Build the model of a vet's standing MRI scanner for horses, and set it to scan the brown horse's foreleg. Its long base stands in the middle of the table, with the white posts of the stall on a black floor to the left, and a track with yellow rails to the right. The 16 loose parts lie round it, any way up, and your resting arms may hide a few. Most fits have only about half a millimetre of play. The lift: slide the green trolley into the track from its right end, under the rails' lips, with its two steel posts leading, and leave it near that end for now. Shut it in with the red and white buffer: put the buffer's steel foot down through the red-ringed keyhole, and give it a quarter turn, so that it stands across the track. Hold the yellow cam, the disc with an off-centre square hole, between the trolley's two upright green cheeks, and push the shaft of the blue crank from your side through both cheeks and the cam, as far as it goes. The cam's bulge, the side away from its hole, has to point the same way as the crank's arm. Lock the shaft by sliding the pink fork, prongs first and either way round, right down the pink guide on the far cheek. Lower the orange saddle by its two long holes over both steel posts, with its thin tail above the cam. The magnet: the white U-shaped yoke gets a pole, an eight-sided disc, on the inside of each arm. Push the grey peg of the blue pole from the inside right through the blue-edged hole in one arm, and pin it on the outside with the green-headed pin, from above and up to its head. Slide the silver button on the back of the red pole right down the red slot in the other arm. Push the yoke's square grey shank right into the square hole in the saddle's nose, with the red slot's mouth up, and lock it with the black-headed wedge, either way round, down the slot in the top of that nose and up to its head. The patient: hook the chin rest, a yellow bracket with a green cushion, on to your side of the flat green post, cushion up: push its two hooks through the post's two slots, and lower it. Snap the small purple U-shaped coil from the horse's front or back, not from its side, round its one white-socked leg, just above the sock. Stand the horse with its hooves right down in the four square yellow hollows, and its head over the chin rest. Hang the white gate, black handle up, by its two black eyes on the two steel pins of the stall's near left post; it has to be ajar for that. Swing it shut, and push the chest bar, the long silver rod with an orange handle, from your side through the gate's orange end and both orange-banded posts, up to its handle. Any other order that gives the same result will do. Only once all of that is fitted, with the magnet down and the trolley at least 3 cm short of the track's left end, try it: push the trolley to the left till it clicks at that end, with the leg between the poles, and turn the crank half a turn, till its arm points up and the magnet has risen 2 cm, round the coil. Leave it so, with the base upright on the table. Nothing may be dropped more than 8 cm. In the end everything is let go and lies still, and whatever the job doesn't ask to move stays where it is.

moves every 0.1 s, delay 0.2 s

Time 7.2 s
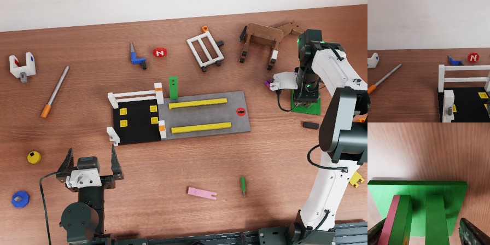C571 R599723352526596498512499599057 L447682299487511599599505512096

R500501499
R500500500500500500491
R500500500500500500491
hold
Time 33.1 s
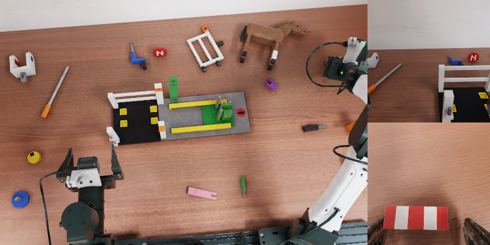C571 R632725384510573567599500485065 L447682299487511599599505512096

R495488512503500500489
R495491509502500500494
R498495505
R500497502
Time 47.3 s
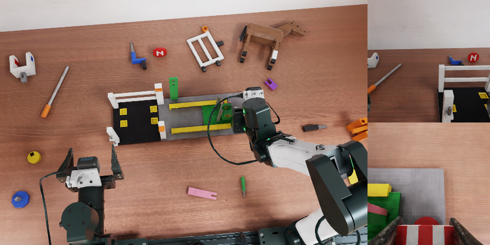C571 R550719341492570571599501511040 L447682299487511599599505512096

R500499506497499502490
R500499505497499501490
R501496507499499500490
R501493507502499499490
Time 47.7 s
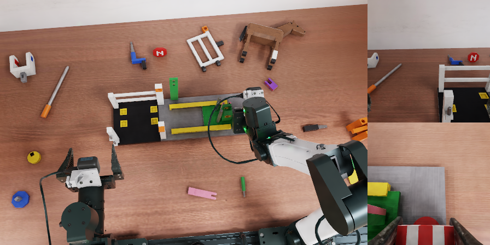C571 R550720340491573568599501511040 L447682299487511599599505512096

R500493506503499498490
R499493505504500498490
R498493504504499498490
R500494504503500499490
R500494506503500501490
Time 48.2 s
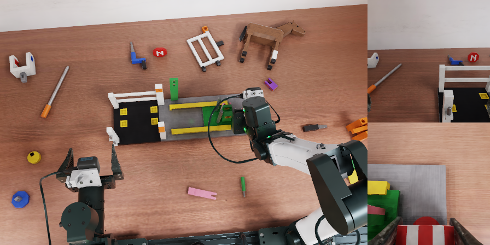C571 R550721339492573567599501511040 L447682299487511599599505512096

R500494506
R500494506
R500494506
R500494506
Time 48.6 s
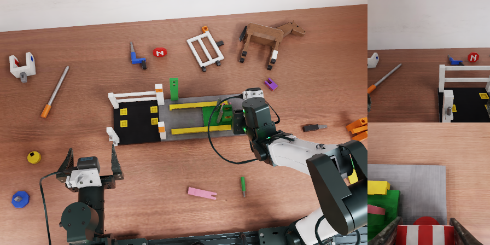C571 R550721339492573568599501511040 L447682299487511599599505512096

R499494506
R499494506
R498495505
R499495505
R499495505
R499495505
R499495505
R499495505
R499495504
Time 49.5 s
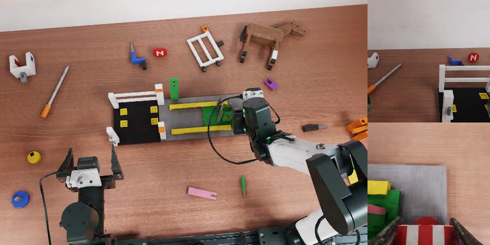C571 R550721339491573568599501512040 L447682299487511599599505512096

R499495504
R499496504
R499496504
R499496504
R499496504
R499496504
R499496504
R499496504
R499496504
R498498502
R498501500501502500490
R498501499
R499501498
R500501498
R500501498
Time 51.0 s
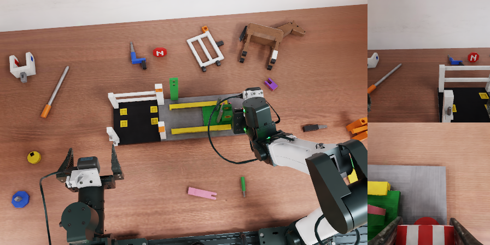C571 R550721340491572568599501512040 L447682299487511599599505512096

R500501498
R500501498
R500501498
hold
R500501498
R500501499
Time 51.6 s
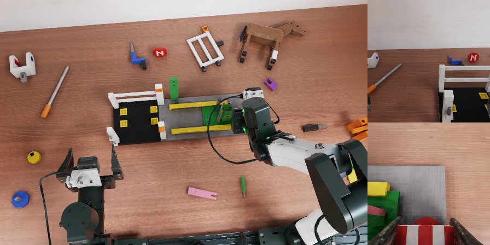C571 R550721340492572569599501510040 L447682299487511599599505512096

R500501499
R500502499
R500502499
R500502499
R500501499500492500490
R500501500500484500490
R498501499499477500490
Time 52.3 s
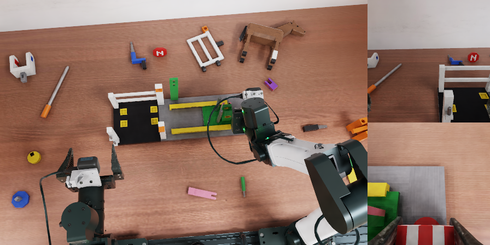C571 R550721340493572569599500510040 L447682299487511599599505512096

R497500498499473500490
R496500497499472499490
R496500495500471499490
R496500495500471499490
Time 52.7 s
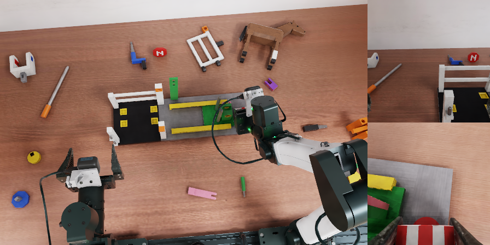C571 R549721341479572567596502528040 L447682299487511599599505512096

R496500495500470499490
R496500496500470499490
R496500495500470499490
R496500495500471499490
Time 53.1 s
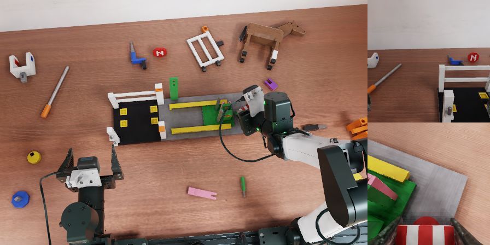C571 R549721340463572560586501551040 L447682299487511599599505512096

R497500495501471500490
R497500495501471501490
R497500494501470501490
R498500494501470501490
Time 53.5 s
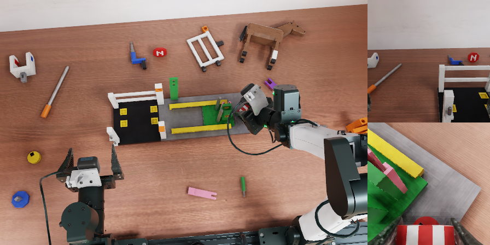C571 R548721340450573548570501572040 L447682299487511599599505512096

R498500493502471501490
R498500493502471502490
R498500493501472503490
R499499493501472503490
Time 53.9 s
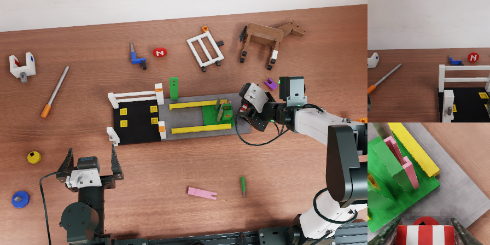C571 R548721340440574532548501588040 L447682299487511599599505512096

R499499494502472504490
R499499494502473505490
R500499494501474505490
R499499494501474504490
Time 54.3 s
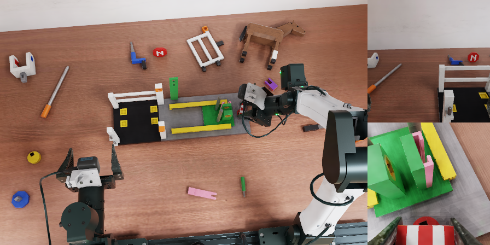C571 R547721339434574513521501598040 L447682299487511599599505512096

R498499493501474504490
R498499494501483504490
R498499495501491504490
R499499495500496504490
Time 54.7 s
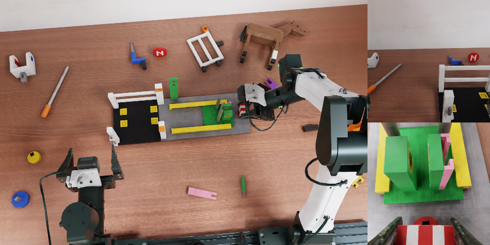C571 R547721338433574496495501600040 L447682299487511599599505512096

R500499496498498504490
R500500496498498504490
R499499496498498504490
R498500495498499503490
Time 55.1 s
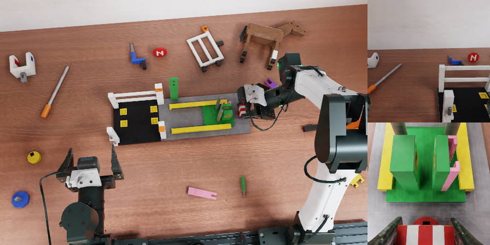C571 R547721338433574494490499599040 L447682299487511599599505512096

R498500496498500503490
R499500496498500502490
R498500496498500502490
R499500496
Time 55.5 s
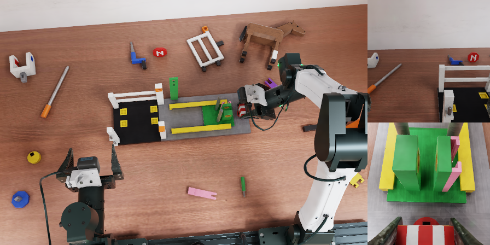C571 R547721338432573493488499599040 L447682299487511599599505512096

R499500497
R500500497
R500500497
R500500497
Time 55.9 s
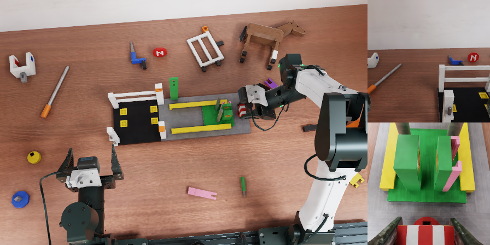C571 R547721338431572493488499599040 L447682299487511599599505512096

R500500498
R500500498
hold
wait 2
R500500499499501500514
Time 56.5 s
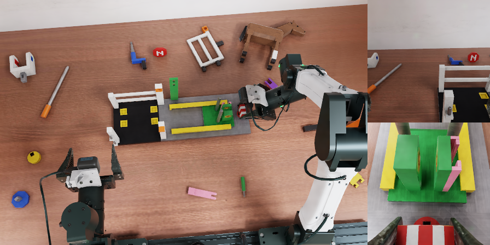C571 R547721338431572492489500599040 L447682299487511599599505512096

R499500499499501500512
R500500500500500500508
R500501503
R500501503
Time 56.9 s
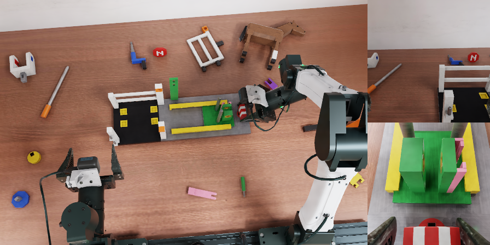C571 R547720337430571491489502599050 L447682299487511599599505512096

R500501503
hold
hold
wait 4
R510492501 L492499500493497499466
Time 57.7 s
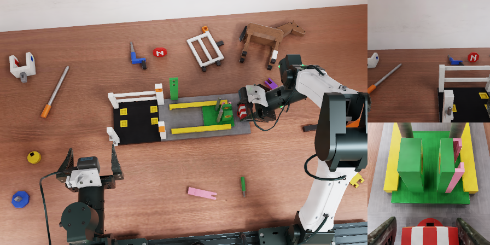C571 R547720337430571491489502599050 L447682299487511599599505512096

R519483501 L485498500486493499466
R525475505502500499500 L480494501482491498485
R531471506 L478488502484491498500
R534467505504506499500 L478489503485491498500
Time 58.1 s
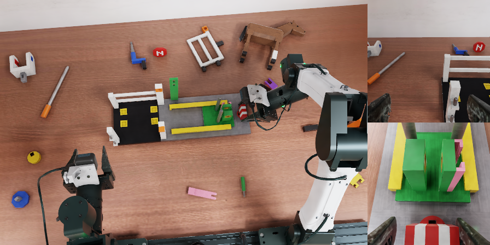C571 R548719336430571490488503599051 L445684298484523596599504516063

R537463505505511499500 L480490504487493498500
R535459505507514499500 L484491505489494499500
R534456499505515500500 L483492505489494499500
R532459494503517500500 L482493505488494499500
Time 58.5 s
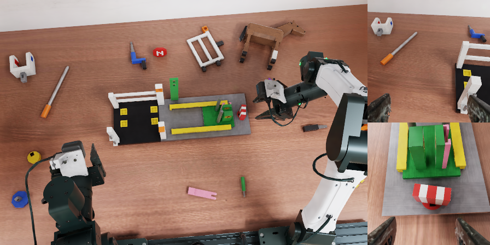C571 R559712337429570495496504600051 L439684299477543587597503524063

R529463493502516501500 L480492505489494499500
R529462491502517502500 L479492506490494499500
R529461488502518502500 L478493507489494498500
R526464488501517502500 L481493506490495498500
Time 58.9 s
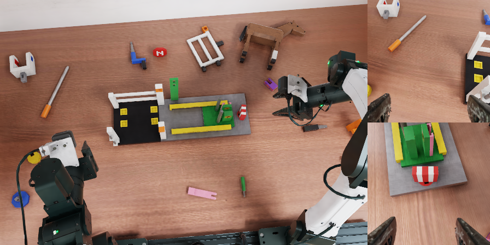C571 R570702336430571508512501599051 L433684300474557578595503529063

R525464486502517502500 L480495507490495498500
R525464483502518503500 L478499507488494497500
R522468483502516503500 L479497507490495498500
R522467482502517503500 L477499507489494498500
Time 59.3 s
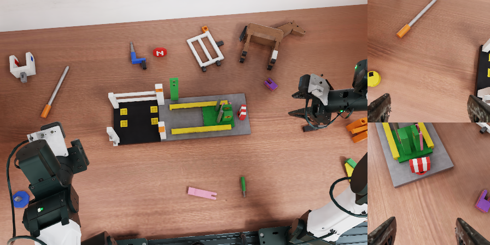C571 R579694333432570521530500595051 L427686301473571566594503535063

R521467479502519503500 L474501506488494497500
R517471482502516503500 L476501506490495498500
R517470480502517503500 L474504506489495497500
R517470476502519503500 L472507505487494496500
